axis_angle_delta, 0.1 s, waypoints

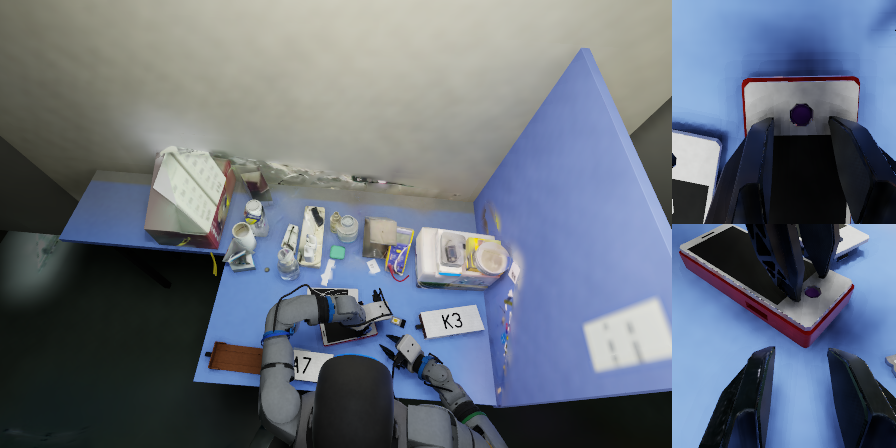R 200 -101 38, 52 73 -44, 81 -58 0, 29. L 249 -43 35, 10 -33 -94, -96 -28 0, 31. Camera 6 42 1026, 50 2 -87, 8 -100 2

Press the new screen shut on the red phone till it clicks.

right position: -0.1 0.0 -0.1; rotation: 0.41 0.88 0.25 0.3; gripper: 3.0
left position: 0.9 1.1 2.0; rotation: 0.73 0.61 -0.30 0.4; gripper: 3.4
